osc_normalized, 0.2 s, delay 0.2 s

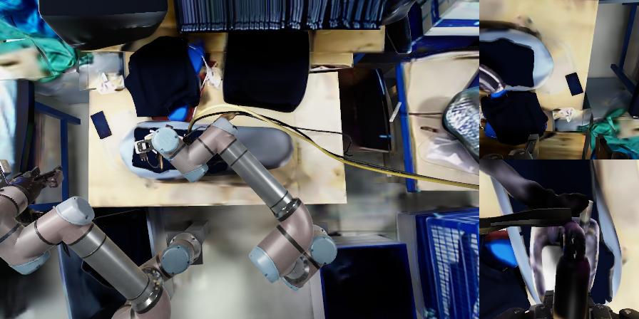R 467 309 326, 10 25 -96, -93 36 0, 31. L 374 607 577, 47 0 -88, 2 100 1, 62. Camera 297 28 1543, 7 -1 -100, -6 -100 0

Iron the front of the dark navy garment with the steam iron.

[0.005, -0.008, 0.002, 0.000, 0.000, 0.000, 1.00, 0.000, 0.000, 0.000, 0.000, 0.000, 0.000, -0.41]
